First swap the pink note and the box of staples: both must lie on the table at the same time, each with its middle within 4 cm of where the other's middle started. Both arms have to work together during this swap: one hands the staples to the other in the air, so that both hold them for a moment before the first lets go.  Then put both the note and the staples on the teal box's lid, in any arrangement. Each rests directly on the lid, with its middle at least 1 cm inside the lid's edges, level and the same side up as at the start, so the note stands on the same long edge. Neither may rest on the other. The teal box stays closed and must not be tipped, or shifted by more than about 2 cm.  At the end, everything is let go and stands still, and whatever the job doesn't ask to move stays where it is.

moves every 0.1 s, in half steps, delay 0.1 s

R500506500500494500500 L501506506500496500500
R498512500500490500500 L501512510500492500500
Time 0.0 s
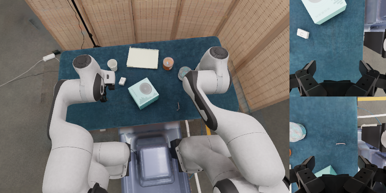C570 R564709338500600499504499400085e570623220 L440708330503600501506501400085e444623212

R496530498500474500495 L505530527500482500500
R492548495500462500495 L508546539500472498500
R491576493500444500491 L512574559498458498494
R491596491500430500495 L517594572498448496494
R491610491500420500490 L520614586496438496491
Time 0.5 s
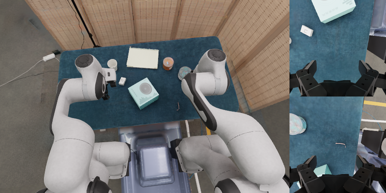C570 R562715337500600500527500404075e572622222 L440714337503600503522503403079e445620220

R491616489498414498495 L521624595496432496500
R489616489498412498489 L522628601497430494493
R489616489498410498493 L522626605497428494500
R487616491500410500489 L523624609497428494492
R489616491500410500494 L523622609499428494500
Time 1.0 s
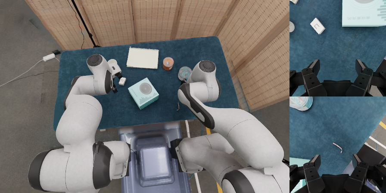C570 R560734336500600500572500431062e576620230 L443735353503600505560502420069e445616246

R489620489498410500490 L523622609499430494494
R489622489498410498494 L522622605499432494500
R489622489498412498491 L518620600498436496495
R489624489498414498495 L517620596500440496500
R491618489498422498493 L514608584500450498500
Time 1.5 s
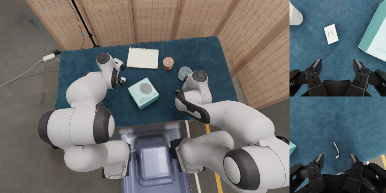C570 R557753335499600502597501478047e576616246 L446754370504600508587500451060e443619273

R495610491496432498500 L513598570500460498500
R499590494496450498500 L511576549500472500500
R502572496496466498500 L507556535500482500500
R504548498498480498500 L504534522500490502500
R504530500498488498500 L500518516500494502500
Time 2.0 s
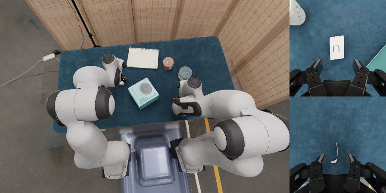C570 R556767333500600500600500508043e572615263 L448767378504600508594499466060e441626288

R502518502500494500500 L499508512
R502510504 L499506508
R502508504 L500506504
R502508502 L500508502
R502508502 L502508502
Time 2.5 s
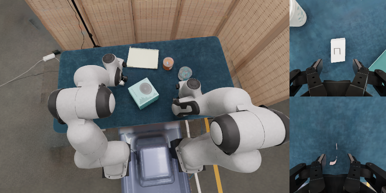C570 R556768333500600501600500510043e571616266 L448768379504600508594499467060e441627290

R500508502 L502506502
R500506502 L500504504
hold
hold
hold
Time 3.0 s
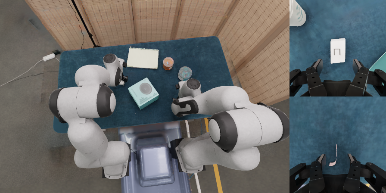C570 R556770333500600500599500511043e570616268 L448769379503600508595500468060e441627291

hold
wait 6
R500506498500500500495 L500508498
R500512496500500500495 L500518496
R501534494500500500487 L503540494
R501556492498502500490 L501560492500502500500
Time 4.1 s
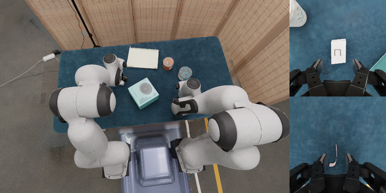C570 R556770334499600501599501510037e569616269 L448769379503600508595500468060e441628292

R501566490498500498492 L501570492
R503570488 L501570494
R505558492499498494500 L500556496
R500546496 L500542500
R500530502 L500524504
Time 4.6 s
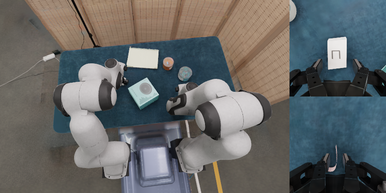C570 R556779332499600501600501509028e561619279 L448780378503600508594499467060e441632298

R501518506 L499510506
R501510506 L499502506
R499506506 L499500506
R498504504
R498504502
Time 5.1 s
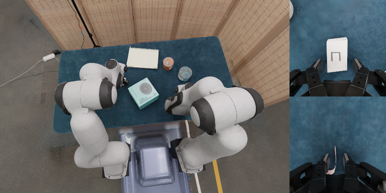C570 R556781332500600501600500509028e559620283 L448782378503600508594500467060e441634300

R498504502
R500504502
hold
hold
hold
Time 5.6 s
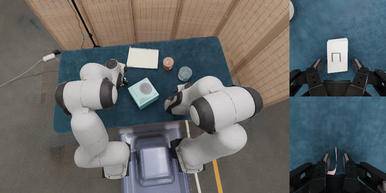C570 R556782333500600500600500509028e558621284 L448782379503600508594500467060e441634300

hold
hold
hold
R500498500500500500472 L500498498500500500460
R500498500500500500472 L500498498500500500460
R498498500500500500475 L500498498500500500460
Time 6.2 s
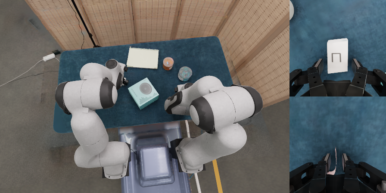C570 R556782333500600500600500509021e558621284 L448782379503600508594500467052e441634300

R498496500500500500484 L500496498500500500460
R500496498500500500493 L500496498500500500461
R500496498 L500496498500500500466
R498486498 L500486498500500500466
R498476498 L500476498500500500466
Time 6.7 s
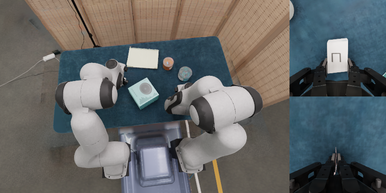C570 R557782333500600500600500510003e559621284 L448782379503600508594500467034e441634300

R496452498 L500452498
R493432493 L500430498
R489428487498504504497 L501426494
R488432481497504506497 L501430490
R488452477497504506497 L503450486
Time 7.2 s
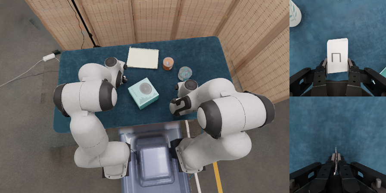C570 R558775336502600501599497511003e564618278 L448776380502600509594501467034e441631297

R490470475497504506497 L506470482
R497484474 L506484479
R498492476 L506492479
R500496476 L506492480
R500496478 L506490484
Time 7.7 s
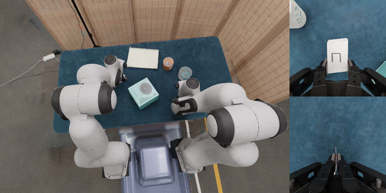C570 R556771335500600501599500511003e569616271 L448772380502600509594501467034e442629293

R498494482 L503488490
R497494488 L501490494
R497494494 L498494498
R498496498
L496504502
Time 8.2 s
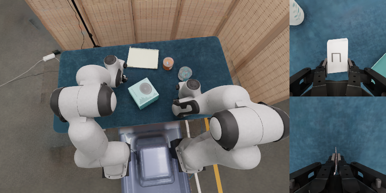C570 R556770332500600500600501510003e571616269 L449770378503600508595500468034e442628291

L498504502
R502502502 L500504502
R502504502 L502504504
R502504502 L502504504
R502504502 L502504504
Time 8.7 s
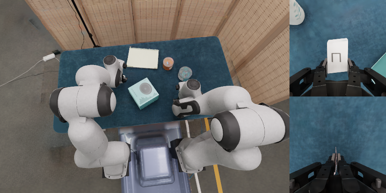C570 R556770332499600500600501509003e572616267 L448770378503600508594500467034e441628291

R502504502 L502504504
R502504502 L502504504
R502504502 L502504504
R502492502 L496502502500504500490
R502480504 L490498499500506500490
R491446509500504498497 L477492494500514500490
R478414516502508500497 L465488486500518500490
R438386536504522500497 L448476477500528500490
R404372551506532503497 L435466467500534500490
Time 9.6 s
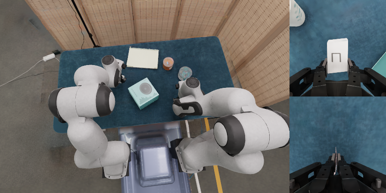C570 R555766333501600498600499507003e573616264 L445770378504600508592500460034e440627291

R371388564506544503497 L420452456500544500490
R346410569502552502497 L409442449500552500490
R330444571500556502497 L401436442500556502490
R324472575496558502497 L399434440502560502490
R323494581494560501497 L401434440502560502490
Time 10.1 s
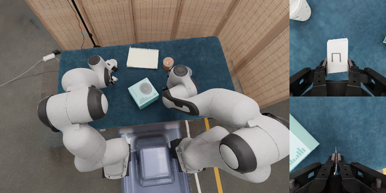C570 R533747344500600503598501479003e573615257 L429764372507600506576499435034e435624284

R323508585494562499497 L406436438502560500490
R322514589494562499497 L415442443500556502490
R318514590494562499497 L423446448500552502490
R316512590494562501497 L438456456500542502490
R314510590494562501497 L449462463500534502490
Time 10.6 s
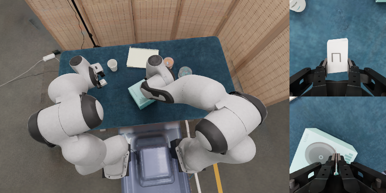C570 R501746359501600503581501441003e555619275 L411755364509600503546499411034e434620274

R314518590494562503497 L463470470502524500490
R312524588494562503497 L472476475500518500490
R319546582494558503497 L484482480500510500490
R325564579494556503497 L489488485500506502490
R344594569494548503497 L495490487
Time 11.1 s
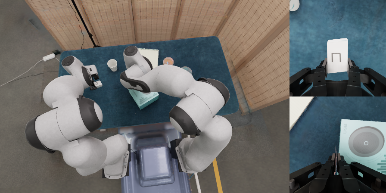C570 R473749373501600502553501415003e536630289 L406752361509600503536499407034e434619271

R363614561496542504497 L495490489
R391632545496530504497 L495490489
R414638534496522504497 L495490489
R433622525497514506497 L497490488
R446602519499510508497 L497492490
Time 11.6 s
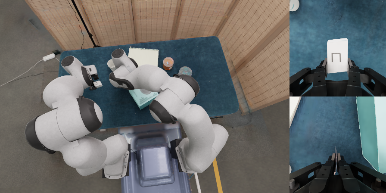C570 R459770380504600501537499407003e522646300 L406751360509600503535499406034e434619270

R454568514499506508497 L501496492
R459542510499504510497
R461516508499502510497
R463502506499502510497
R466500503499502510497 L500502504
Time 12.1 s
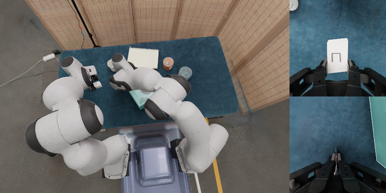C570 R457782382505600501535499406003e518655305 L406750359509600503535500406034e435618269

R468502501499502510497 L498502504
R468500499499502510497 L496502504
R468500501499502510497 L496502504
R474500499499502508497 L498502504
R484502502 L498502504
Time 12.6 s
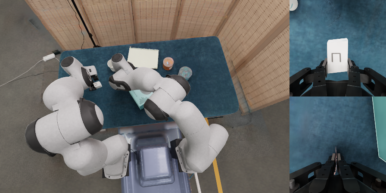C570 R454782382502600500534500406003e517655305 L406750359508600503535500406034e435618269

R492502503 L500502504
L500502504
L500502504
L500502504
L500502504
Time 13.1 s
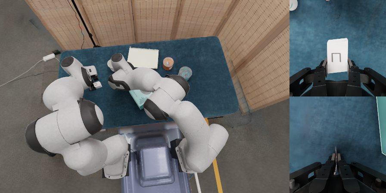C570 R453782382500600500534500406003e517656305 L406750359508600503535500406034e435618269

L500502504
L500502504
R502498498500498500525 L500502504
R502498498500498500525
R502498498500500500523
R502498498500500500515
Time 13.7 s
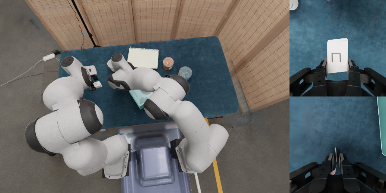C570 R453782382500600500535500406017e517656305 L405750359508600503535500406034e435618269

R502488498500500500507 L510500503
R502478498 L520498504
R504452498 L549494511
R504424496498500502500 L575490516
R529390493492500519507 L612486523
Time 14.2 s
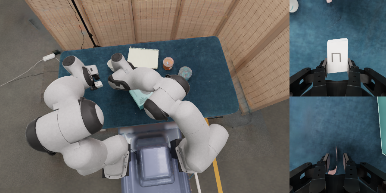C570 R452780383499600501535501406028e520653305 L410751361508600502535499406034e436618270

R556368483485500533507 L636480528
R589354477477500550513 L654474529
R614348469474498558508 L660470530
R622352462474498562514 L656468528
R621362452474496562508 L650468527
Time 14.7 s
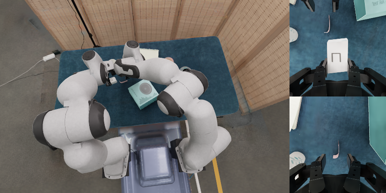C570 R459759386472596491533501406045e533642305 L435749367509600502535499406034e440618270

R604382444477496554511 L628472523
R586400444481494546505 L611476519
R557430447485494533505 L575484512
R537450449488496523500 L550490507
R517472453493496511500 L524496502
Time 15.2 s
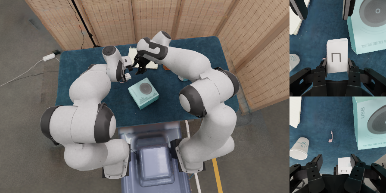C570 R476740384443580480533501406057e552631301 L459745372508600504535501406034e444618271

R506486458493496505500 L508500501
R502492462496496502500
R504492464
R507492469 L498498496
R509492471 L498498496
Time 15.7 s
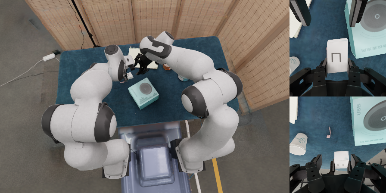C570 R477738382440577479534501406058e554629300 L461745373508600504535500406034e445618272

R509492475 L498498496
R508492483 L498498498
R505496490
R502498496
hold
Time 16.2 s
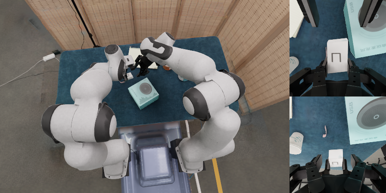C570 R478737378440577477535500406058e554628297 L461745372508600503535500406034e445618272

R500504504
R500504504
R498502504
R498502504
R498502504
R498502504
R498502504
R498502504
R492506501
R486508501
R466518495
R449526489
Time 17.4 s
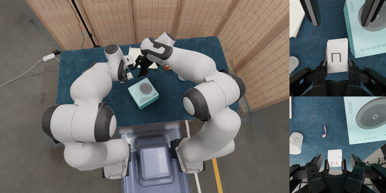C570 R478737378440577477535499406058e554628297 L461745372508600503535499406034e444618272

R437532486
R433534489
R444530494
R456524502
R473514509
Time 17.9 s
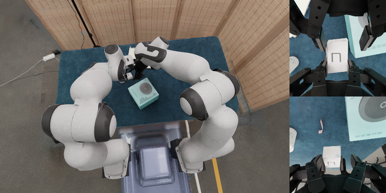C570 R469741373440576475537499407058e551629299 L461745372508600503535499406034e444618272

R482508514502506498500
R488504517502506498500
R488502517502506498500
R488504517
R488504515
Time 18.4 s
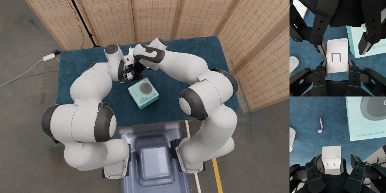C570 R467742373440576476537500407058e550630299 L461745372508600503535499406034e444618272

R489504513
R489504507
R494502503
hold
hold
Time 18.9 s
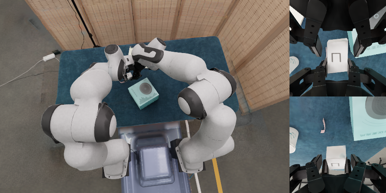C570 R466743375440577478535500406058e550631300 L461744372508600503535500406034e444618272

hold
hold
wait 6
R504500500500498500460
R504500500500498500460
R502500500500498500460
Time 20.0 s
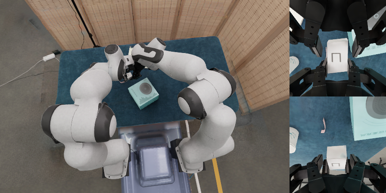C570 R466743375440577478534500406046e550631300 L461744372508600503535500406034e444618271

R502500498500498500460
R502500498500498500463
R502500500500500498466
R502500500500500498466
R502500500500500498466
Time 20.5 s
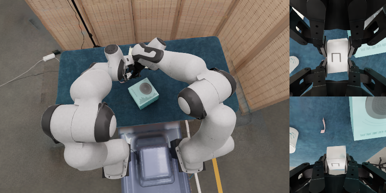C570 R466742375440576477535499406034e550631300 L461744372508600503535500406034e444618271

hold
hold
hold
hold
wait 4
L500500498500500500524
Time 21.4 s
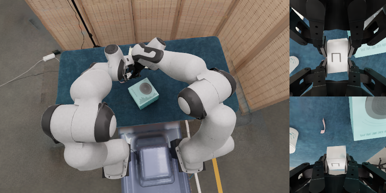C570 R466742375440577477535499406034e550631300 L461744372508600503535500406034e444618271

L500500498500500500524
L500500498500500500524
L500500500500500498517
R508498503 L494500499500500498508
R518498506 L490500497
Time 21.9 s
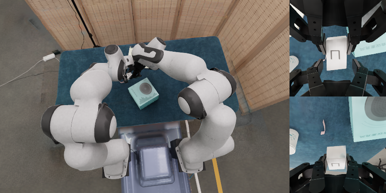C570 R467743375441577477535499406034e550631300 L460744372508600503535500406058e445618271

R551498509 L477504494
R581500510 L461506492
R619502478 L457528506503500494495
R645506440 L460548520503500492495
R660506405500498504490 L472574539505500488491
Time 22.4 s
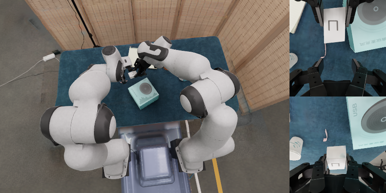C570 R478744378441578479533499406034e553630299 L456745370508600502534499406055e444618271

R662504384 L483598555505500486494
R659500373501500506490 L490612561503500486493
R656496371501502508490 L492614563503500486500
R651496374501502508490 L494600562503500488500
R649496376503504508490 L494586558503500490500
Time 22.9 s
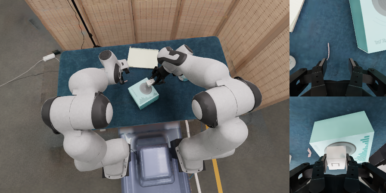C570 R509748363443579478533497406034e561622288 L453759375513599504533500406044e440622281

R647502380503504508490 L495566548503500492500
R644506382503502508490 L496550540503500494500
R640520385503500506490 L497534534
R635532391503500506490 L495522528
R620556401503498506490 L493516525
